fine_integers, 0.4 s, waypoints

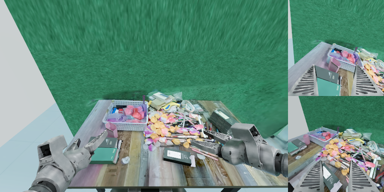R 223 -221 197, 72 47 -51, 55 -84 1, 84. L 207 256 214, 92 -1 -39, 12 -95 30, 119. Base. Camera -117 25 638, 84 1 -54, 1 -100 0
22324,-22108,19746,-24113,-7274,-13716,8422,20725,25577,21446,24428,3936,16129,11864,0,0,0

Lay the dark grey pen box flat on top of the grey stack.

22971,-18509,16718,-22715,-11955,-10143,8604,20720,25572,21436,24431,3937,16123,11864,-1,-7,1
